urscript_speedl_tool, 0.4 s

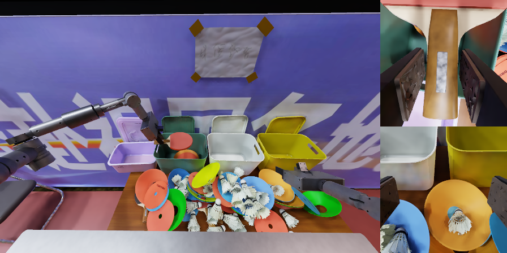R 446 526 352, 1 63 78, 100 2 -2, 78. L -174 525 555, 33 94 5, 14 0 -99, 29. Base. Camera 793, 0 61 79, 100 1 0

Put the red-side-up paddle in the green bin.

speedl(in_tool([0.000, 0.000, 0.000, 0.00, 0.00, 0.00]), a=5) # right
rq_move(0) # right
speedl(in_tool([0.036, -0.059, 0.239, -0.13, 0.00, 0.37]), a=5) # left
rq_move(255) # left
set_base([0.000, 0.000, -0.022])
